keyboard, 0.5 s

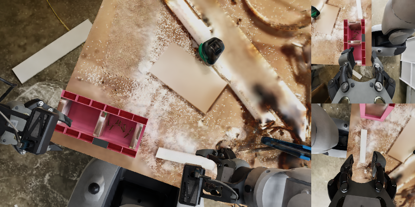R 119 615 -111, -50 86 8, 16 0 99, 54. L -179 572 -34, 67 70 -23, -32 0 -95, 47. Camera 713, 3 100 5, 100 -3 0

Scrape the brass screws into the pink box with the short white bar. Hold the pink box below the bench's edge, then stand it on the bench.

L> f1 s1
